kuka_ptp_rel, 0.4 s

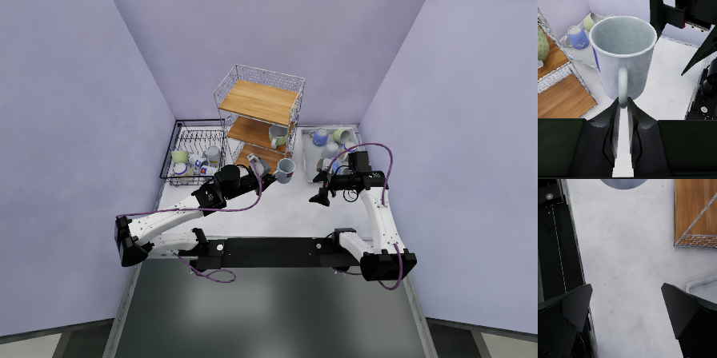R joints 1 57 61 -69 -57 -58, 177 -180 245, 22 85 -49, 96 -27 -4, 91. L joints -58 59 52 0 4 3, 192 -19 314, 47 -87 -16, -88 -46 -6, 8. Camera -181 -1 956, 50 0 -87, -1 -100 -1

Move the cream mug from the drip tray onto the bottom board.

R: PTP_REL {A1 -4.58, A2 1.01, A3 2.00, A4 -0.77, A5 4.77, A6 5.05}
R: GRIP(91.4)
L: PTP_REL {A1 -0.60, A2 1.39, A3 11.71, A4 -9.97, A5 -8.57, A6 -1.29}
L: GRIP(0.0)
